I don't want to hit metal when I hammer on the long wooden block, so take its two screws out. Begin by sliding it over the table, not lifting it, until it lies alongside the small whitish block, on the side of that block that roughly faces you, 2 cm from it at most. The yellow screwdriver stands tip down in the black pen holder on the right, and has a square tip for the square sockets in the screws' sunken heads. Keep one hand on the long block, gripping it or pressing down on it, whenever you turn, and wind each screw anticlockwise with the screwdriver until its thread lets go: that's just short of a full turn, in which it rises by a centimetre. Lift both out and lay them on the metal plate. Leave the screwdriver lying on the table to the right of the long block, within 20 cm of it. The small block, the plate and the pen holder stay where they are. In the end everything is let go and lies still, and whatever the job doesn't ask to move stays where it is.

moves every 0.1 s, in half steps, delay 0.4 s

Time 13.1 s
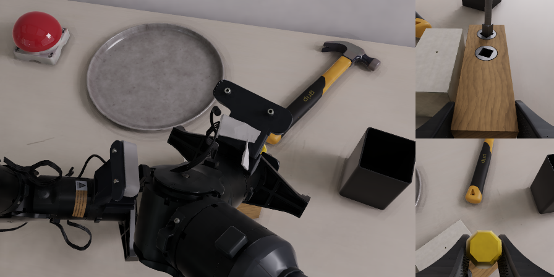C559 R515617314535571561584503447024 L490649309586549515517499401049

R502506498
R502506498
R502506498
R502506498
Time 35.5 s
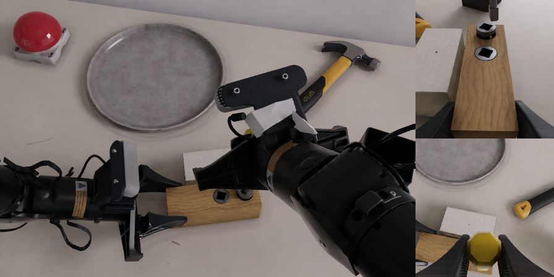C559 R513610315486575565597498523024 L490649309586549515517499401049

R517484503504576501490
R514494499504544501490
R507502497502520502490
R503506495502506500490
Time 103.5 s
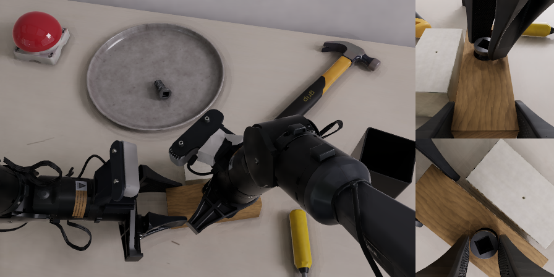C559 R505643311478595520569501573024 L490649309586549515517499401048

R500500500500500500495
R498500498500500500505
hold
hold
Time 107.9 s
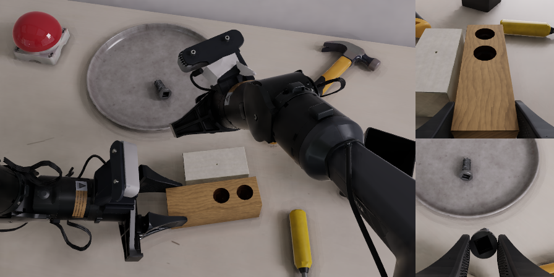C559 R500633348471574560590501543024 L490649309586549515517499401048

R477550561527502513500
R484540534518500507500
R493526516511500504500
R496514511509500502500
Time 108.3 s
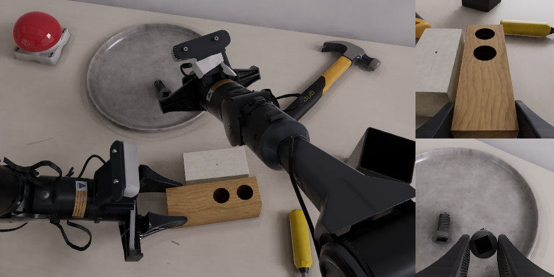C559 R493646370467554578592501539024 L490649309586549515517499401048

R499512506
R499510504
R498510502
R498510502
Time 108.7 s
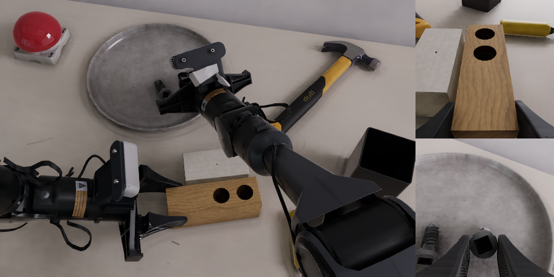C559 R492649373466549580592501539024 L490649309586549515517499401048

R500510502
R500510502
R500510500
R500510500
R500508498
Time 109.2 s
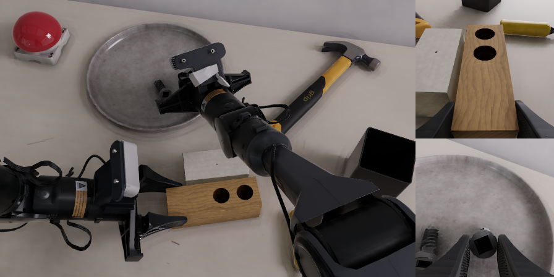C559 R492650373466548581592501539024 L490649309586549515517499401048

R502508498
R502508498
R502508498
R502506498
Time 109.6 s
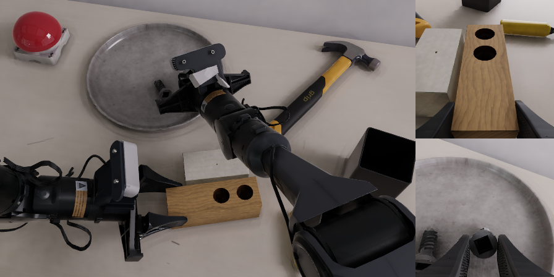C559 R491650374466547582592501538024 L490649309586549515517499401048

R500506498
R500506498
R500506498
R502506498
R502504498
R502504498
R500504498
R500504498
R500504498
R502504500
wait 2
R500502498498500500514 L500500500500498500514
R500504498498500500514 L500500500500498500510
R500500500500500500509 L500500500500498500507
R499486504 L504494501
R497478507 L506490501
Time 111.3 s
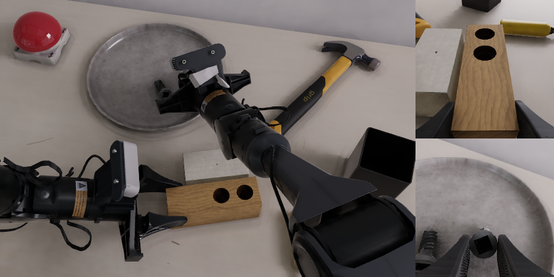C559 R492650373466547581592501538029 L490649309586549515517499401049

R497478505 L506490501
R497480505 L504492501
R502466498 L502478500
R505452493 L498464498
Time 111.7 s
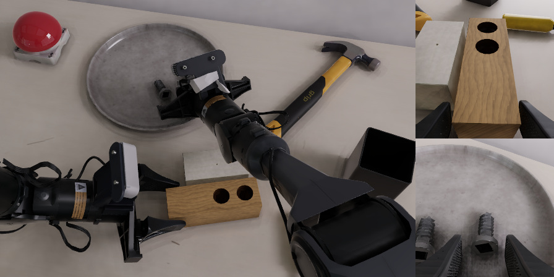C559 R492653372466549580592501538038 L489650309585551516519499402058

R510440478 L489446496502502498505
R515438462 L480438494502502500505
R522442445 L471444496500502502511
R528444435 L466452494501500504509
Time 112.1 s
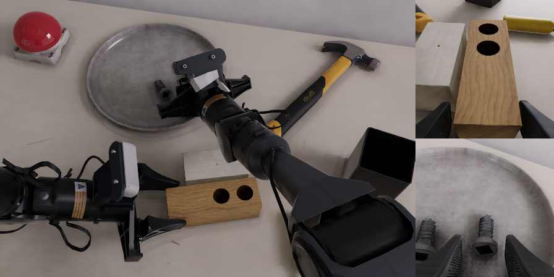C559 R492649372466548581592501538038 L489647309586549516519499402059

R527452440 L475472497
R522458447 L485488499
R512472467 L492496500
R505486485 L494498501
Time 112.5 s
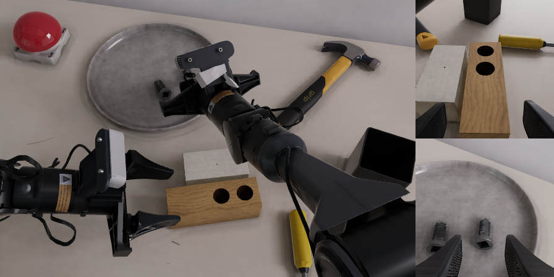C559 R496640364466549580592501538038 L486638308587548515518499402070

R501494496 L494498501
L494498501
L494498503
R500496500
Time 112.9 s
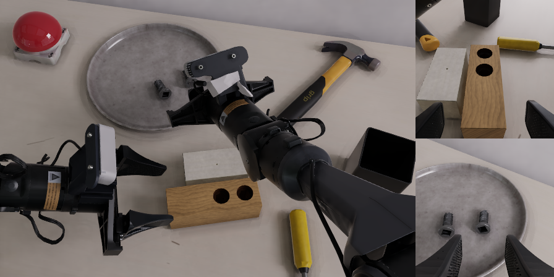C559 R498635358466548581592501538038 L485637308586548515518499402070

hold
hold
hold
hold
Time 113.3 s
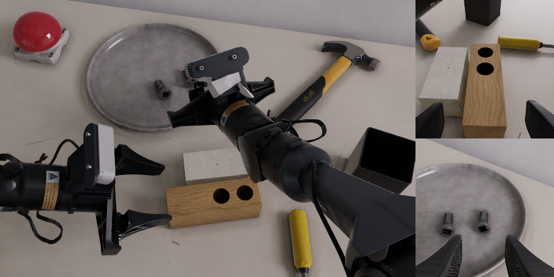C559 R499635358466548581592501538038 L484636308586549516518500402070

hold
hold
hold
hold
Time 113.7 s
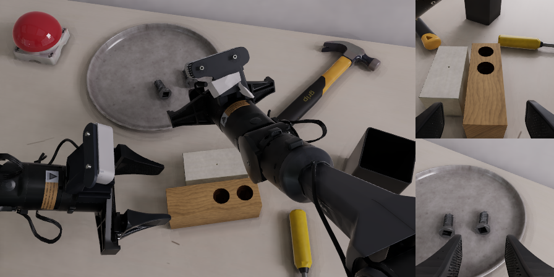C559 R499635358466547581592501538038 L484636308586549516518500402070

hold
hold
hold
hold
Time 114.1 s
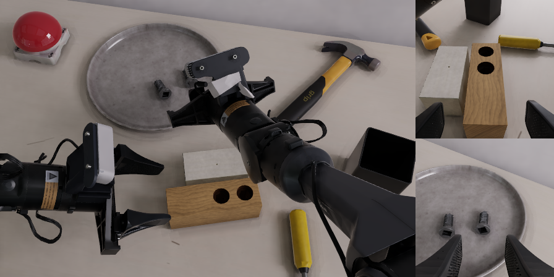C559 R499635358466547581592501538038 L484636308586549516518500402070

hold
hold
hold
hold
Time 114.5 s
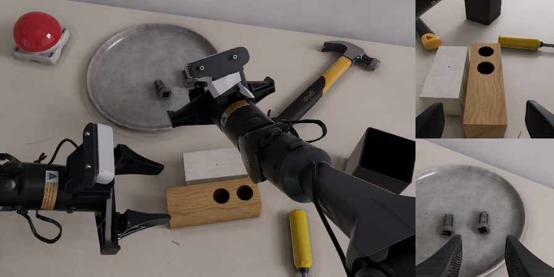C559 R499635358466547581592501538038 L484636308586549516518500402070

done
